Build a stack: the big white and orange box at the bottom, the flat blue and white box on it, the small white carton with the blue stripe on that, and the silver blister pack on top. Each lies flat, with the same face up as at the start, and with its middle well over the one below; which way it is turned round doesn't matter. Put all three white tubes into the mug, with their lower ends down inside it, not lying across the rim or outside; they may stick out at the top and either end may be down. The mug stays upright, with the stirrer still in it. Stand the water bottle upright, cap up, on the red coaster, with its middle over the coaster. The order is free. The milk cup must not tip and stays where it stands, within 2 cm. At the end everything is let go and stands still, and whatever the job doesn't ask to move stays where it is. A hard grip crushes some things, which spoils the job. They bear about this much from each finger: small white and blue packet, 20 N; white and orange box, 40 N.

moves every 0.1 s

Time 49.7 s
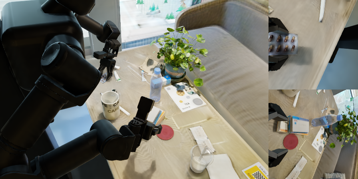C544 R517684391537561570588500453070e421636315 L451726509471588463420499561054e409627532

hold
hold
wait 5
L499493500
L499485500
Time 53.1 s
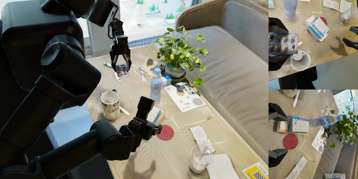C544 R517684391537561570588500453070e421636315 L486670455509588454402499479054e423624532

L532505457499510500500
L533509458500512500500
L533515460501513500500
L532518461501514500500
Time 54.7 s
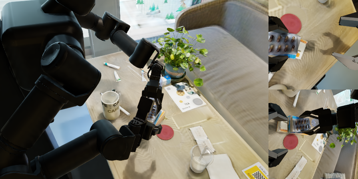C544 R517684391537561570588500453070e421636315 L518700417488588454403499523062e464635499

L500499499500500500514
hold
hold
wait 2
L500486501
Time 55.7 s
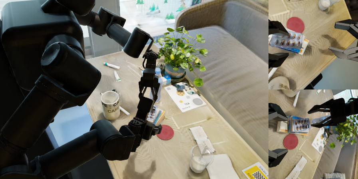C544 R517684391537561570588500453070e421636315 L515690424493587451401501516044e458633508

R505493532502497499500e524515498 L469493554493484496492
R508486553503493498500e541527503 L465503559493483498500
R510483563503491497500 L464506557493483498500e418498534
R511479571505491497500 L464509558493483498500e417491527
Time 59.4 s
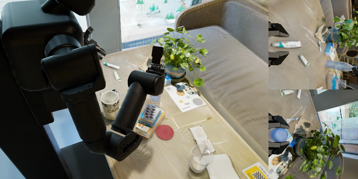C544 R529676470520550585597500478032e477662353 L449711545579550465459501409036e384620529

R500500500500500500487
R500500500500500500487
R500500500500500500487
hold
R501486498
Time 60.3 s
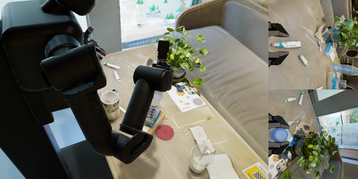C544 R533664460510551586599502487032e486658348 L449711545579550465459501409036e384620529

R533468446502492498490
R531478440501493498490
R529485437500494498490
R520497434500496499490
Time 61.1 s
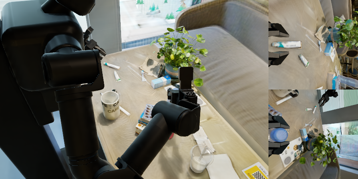C544 R542663415498549587600499503032e478644315 L449711545579550465459501409036e384620529

R483534481
R488527493
R496520498
R500513501
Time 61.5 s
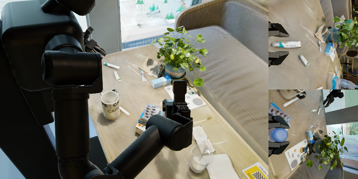C544 R538674411497550587600500503032e471644313 L449711545579550465459501409036e384620529

R500510501
R500503501500500500530
R500499502500500500530
R500498501500500500524e498504503
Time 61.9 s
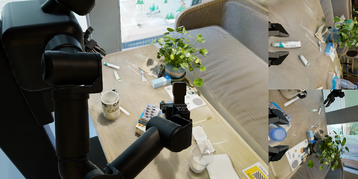C544 R538675411497550587600500503057e471645313 L449711545579550465459501409036e384620529

R500499501500500500508e498503503
R500499501
hold
hold
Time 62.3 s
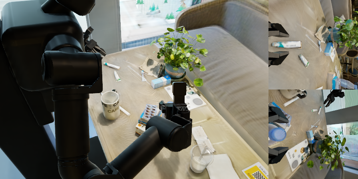C544 R538675412497550587600500503061e470645313 L449711545579550465459501409036e384621529

hold
R500487486 L505511498
R501474472 L509522495
R508472457500503500500 L514525493
R512475449500506500500 L514522496
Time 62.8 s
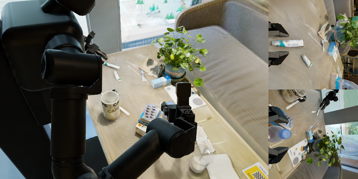C544 R540665400499549587600500501061e467641309 L452719543579551464459501409036e386628526

R514484455499507500500 L512516498
R514490465499506499500 L509512498
R507497481500504500500 L506506499500500499470
R502500493 L504502499500500499470
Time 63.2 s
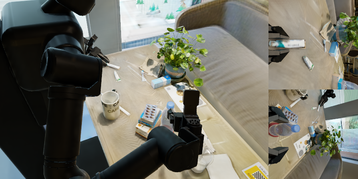C544 R544662388505550587600500495061e463639306 L455723542579550464459501409021e388633523

L503500500500500499481
L502499500500500500492
L502499500500499500493
L501500500500500500493
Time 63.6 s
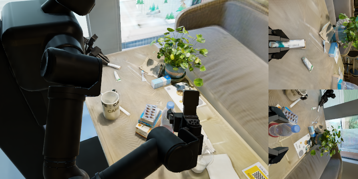C544 R543662388505549587600500494061e463639306 L455723543579550465459501409015e388633523

L500501498
hold
hold
hold
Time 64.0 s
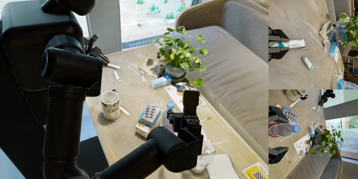C544 R543662388505549587600500494061e463639306 L455723542579550465459501409015e388631524

hold
L500484499501502501490
L499467497502503502490
L496452489508514505490
L494448476513525509490
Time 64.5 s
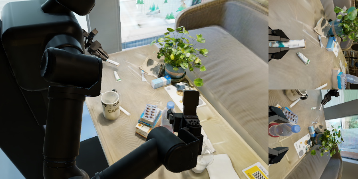C544 R543662388505549587600500494061e463639306 L454710539571558459446506416015e386613532

L497446475516528509490
L500448474516529507490
L502452471515530504490
L504455472515530503490
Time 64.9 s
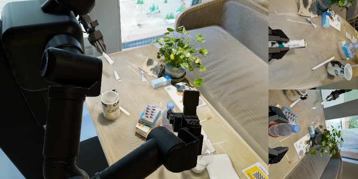C544 R543662388505549587600500494061e463639306 L452691529544575450416515448015e388584537

L505460470514531502490
L506462469513532500490
L506466467512532499490e510466494
L507468466512532499490e510471494
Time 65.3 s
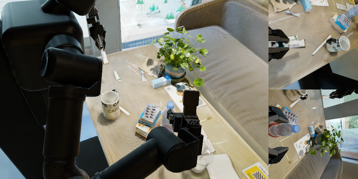C544 R543662388505549587600500494061e463639306 L453677516520585451402519494015e391569535

L507473463511533499490
L508476462509533499490
L510479462509533498490
L512482460508533497490
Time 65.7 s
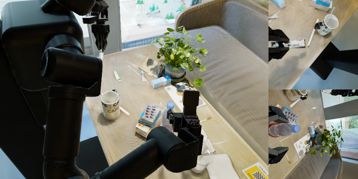C544 R543662388505549587600500494061e463639306 L455668502498592460411517542015e394567535

L513485457507534497490
L513489458506531497490
L510493471503519497490
L510495469503521497490e535500505
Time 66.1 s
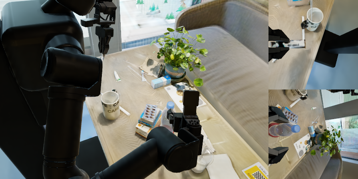C544 R543662388505549587600500494061e463639306 L460664488488595471433514573015e403575538

L511496461506529497490e570470498
L514497449507536497490
L513500448507537497490
L516502447506535496490
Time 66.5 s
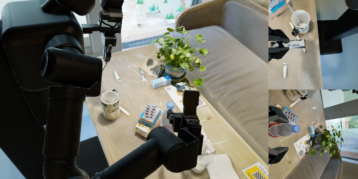C544 R543662388505549587600500494061e463639306 L466663470483598487474508596015e435563531

L518503445505535495490
L521505442504535494490
L524507440503534493490
L523508441502531493490
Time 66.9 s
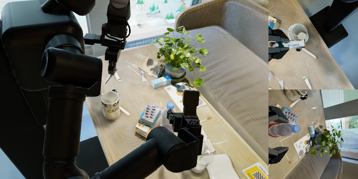C544 R543662388505549587600500494061e463639306 L474665448489599500522502597015e464560511

L522509444500527493490
L517508457499520495490e531525470
L513506468499514497490e522529484
L506503481498506499490
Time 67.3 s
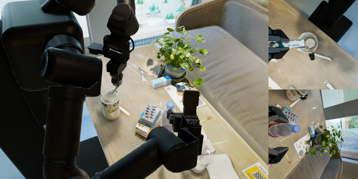C544 R543662388505549587600500494061e463639306 L480668433496600502547500588015e476567499

L502501491
hold
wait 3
L495513502499505497490
L488526505497511495490
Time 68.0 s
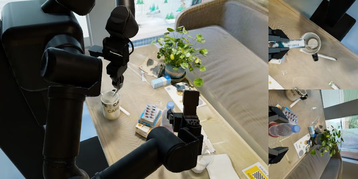C544 R543662388505549587600500494061e463639306 L481671432501600500552499585015e477571499

L479535508497511497490e500536517
L480537509497509498490e499543519
L479539508497507499490
L479539508497507499490
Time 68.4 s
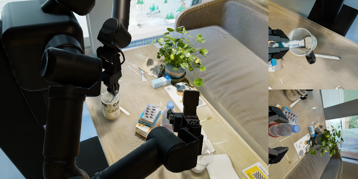C544 R543662388505549587600500494061e463639306 L475686435507600496563499578015e477584505

L481533508498506500490
L484527507499505500490e493530511
L489521505499503500490e492528511
L490518504498502501490
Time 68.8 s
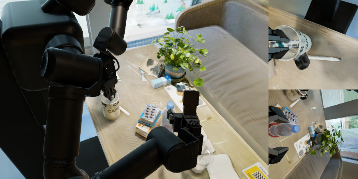C544 R543662388505549587600500494061e463639306 L470696437508599493568500573015e475594508

L495509503499501500514
L496502502500500500508
L498499500500500500505
Le498505503
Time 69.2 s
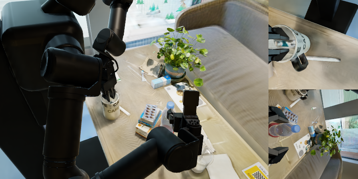C544 R543662388505549587600500494061e463639306 L469697438508599493569500573022e474596509

Le498505503
hold
hold
hold
L499485502
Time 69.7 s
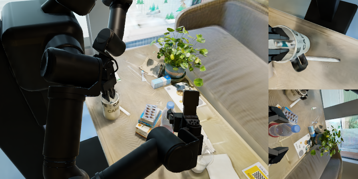C544 R543662388505549587600500494061e463639306 L469697438508599493568500573022e474596510

L499469502
L500463501500497501512
L500466502499494503512
L500475505498486507509
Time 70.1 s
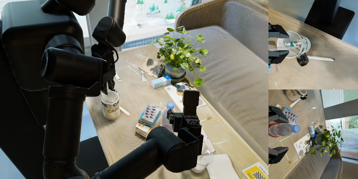C544 R543662388505549587600500494061e463639306 L468684439503600493562504578032e471588514

L500482507497478511500
L501487509495473513500
L502488512494471514500
L501490515493470514500
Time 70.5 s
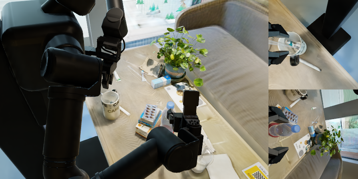C544 R543662388505549587600500494061e463639306 L468678443488598483527519594034e461587523

L501492517492470514500
L500495522491471514500
L501497525491471513500
L501500530491471513500
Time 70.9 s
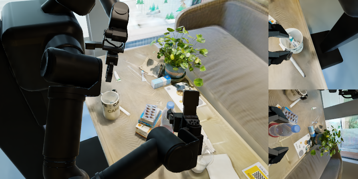C544 R543662388505549587600500494061e463639306 L468676451480591464482533593034e443589534

L501502534491471514500
L501507541491470514500
L501511545492470514500
L500517551492469514500
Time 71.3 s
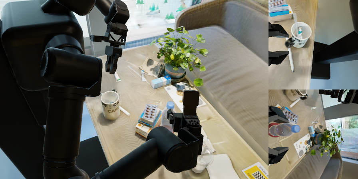C544 R543662388505549587600500494061e463639306 L469679468483582445440535571034e425593540

L500521554493469514500
L499527557494469515500
L499529556494470515500
L498533556494470514500
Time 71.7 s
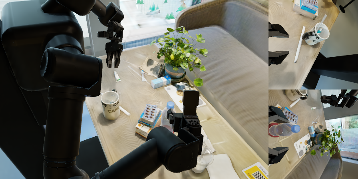C544 R543662388505549587600500494061e463639306 L470688490495573432410526535034e415598541

L497534555494470513500
L495536554494469513500
L495537552494469513500
L494536545494473511500
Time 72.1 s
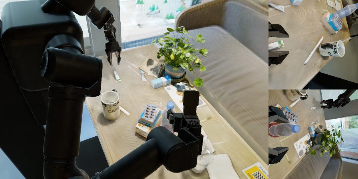C544 R543662388505549587600500494061e463639306 L471701511515567427401511490034e415605540

L493533539495476510500
L493527529496482508500
L494521521497487505500
L497511509498494502500
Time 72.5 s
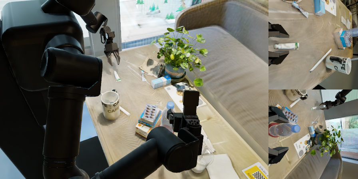C544 R543662388505549587600500494061e463639306 L470710522527565429406501466034e417613538

L497504502
hold
hold
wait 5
L501512493
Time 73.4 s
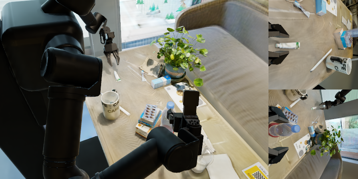C544 R543662388505549587600500494061e463639306 L470711522527564428406501465034e418615537

L502524487
L501527485
L501524489
L501518493
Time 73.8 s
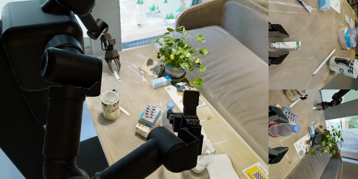C544 R543662388505549587600500494061e463639306 L471720517527564428406501466034e422622534

L501514494
L500508497500500501472
L500503498500500501472
L500500500500500500481
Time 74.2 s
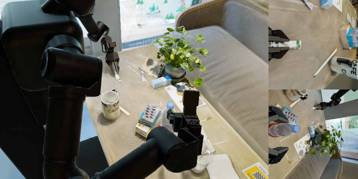C544 R543662388505549587600500494061e463639306 L471723516526564428406500466013e423624532

L500500500500500500493
L500500500500500500493
L500500500500500500493
L500487500501501500490
L500473499501503499490
L502466498504513496490
